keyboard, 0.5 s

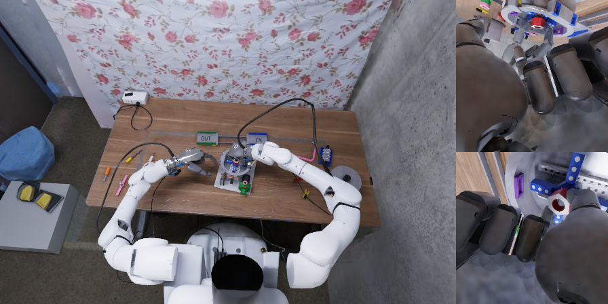R 72 1171 644, 19 96 18, 68 0 -73, 26, tips -57 -146 228, -57 -182 231, -21 -142 134, -1 -145 130, 17 -145 120. L -48 1107 564, 65 74 -18, 45 -17 88, 46, tips -81 140 217, -80 197 217, -35 150 115, -15 151 116, 7 157 113. Camera 1264, 2 86 51, 100 -2 0

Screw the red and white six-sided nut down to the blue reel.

R> d1 f1 e20 x26 L> z2
